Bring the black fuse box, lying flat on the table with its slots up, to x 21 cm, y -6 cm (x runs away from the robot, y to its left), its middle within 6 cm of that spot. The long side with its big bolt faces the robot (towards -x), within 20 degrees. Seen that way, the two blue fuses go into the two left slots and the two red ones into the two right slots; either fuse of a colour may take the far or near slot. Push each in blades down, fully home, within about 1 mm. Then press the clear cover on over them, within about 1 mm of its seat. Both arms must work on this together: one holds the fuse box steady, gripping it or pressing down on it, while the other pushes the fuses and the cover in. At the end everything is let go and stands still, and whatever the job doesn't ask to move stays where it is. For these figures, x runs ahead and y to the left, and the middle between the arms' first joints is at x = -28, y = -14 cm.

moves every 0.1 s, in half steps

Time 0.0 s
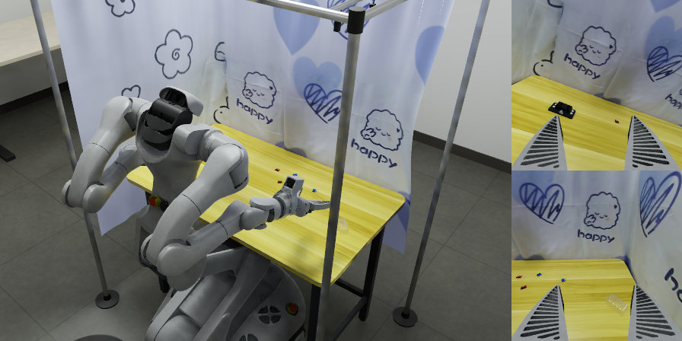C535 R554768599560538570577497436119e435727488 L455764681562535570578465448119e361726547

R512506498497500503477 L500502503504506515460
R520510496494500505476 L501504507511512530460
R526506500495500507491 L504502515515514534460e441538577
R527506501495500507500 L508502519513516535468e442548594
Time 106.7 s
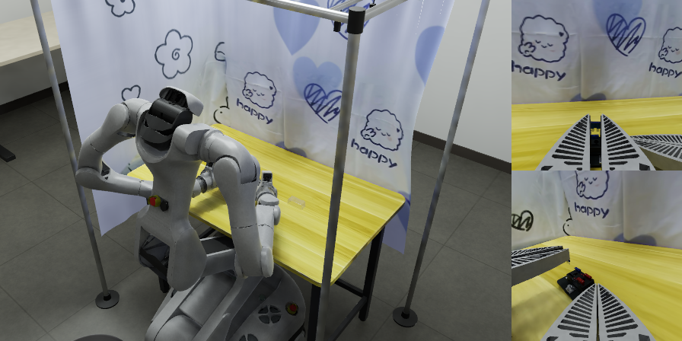C535 R505807673493535593600509504000e489765512 L490791682571513569570500428017e353748621

R502504499 L500504503
R502504499 L501506502
R502504499 L501506502
R502504499
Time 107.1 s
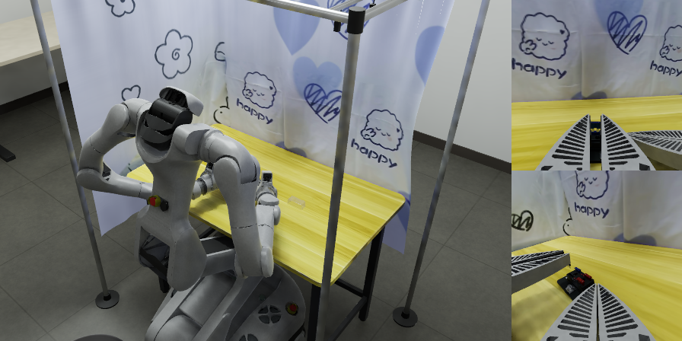C535 R505807673493535593600509504000e489765512 L490793682571512569570500429017e353749621

R502504499 L501496502
R502504499 L503494500
R502504499 L503494500
R502504499
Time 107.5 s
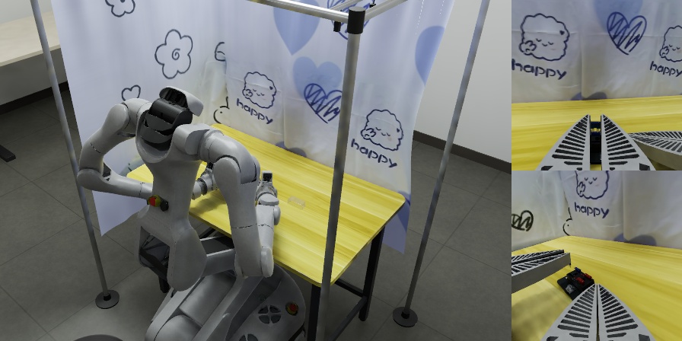C535 R505807673493535593600509504000e489765512 L490793682571512569570500428017e354749621

R502504499
R502504499
R502504499
R502504499
R502504499
R502504499
R502504499
R502504499
R502504499
R502504499 L499510498498500501500
R502504499 L497522500
R502504499 L497524500
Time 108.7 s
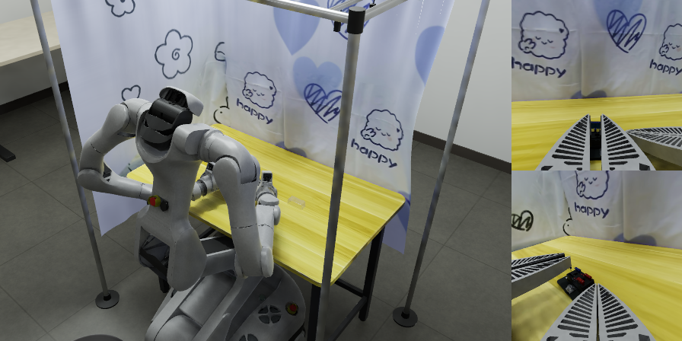C535 R505807673493535593600509504000e489765512 L490795682571512569570500428017e354749621

R502504499 L498518501
R502504499 L500510500
R502504499 L500508500
R502504499 L500506500
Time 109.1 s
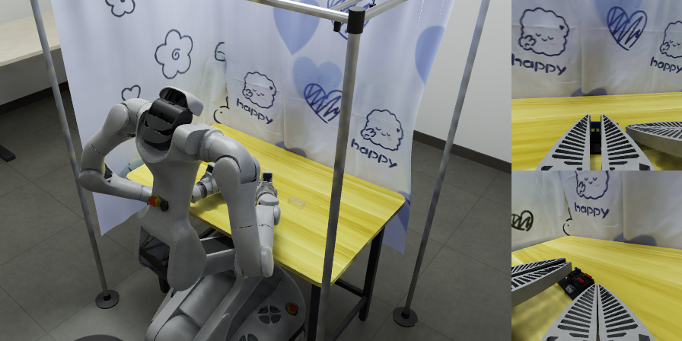C535 R505807673493535593600509504000e489765512 L489797682571512569570500428017e355750621

R502504499 L500506500
R502504499 L502506499
R502504499 L500508500
R502504499 L500508500
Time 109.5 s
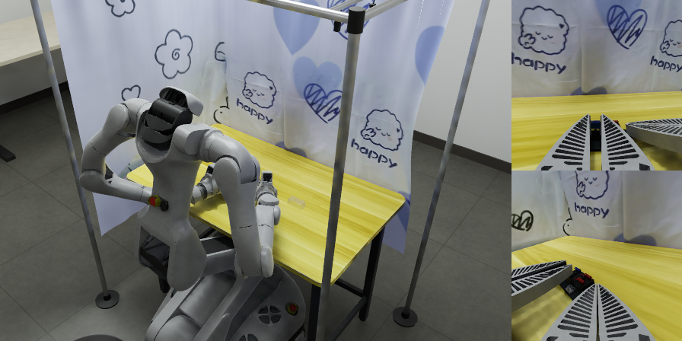C535 R505807673493535593600509504000e489765512 L489799682571512569570500428017e356751620

R502504499 L500508500
R502504499 L500508500
R502504499 L500510500
R502504499 L499512498
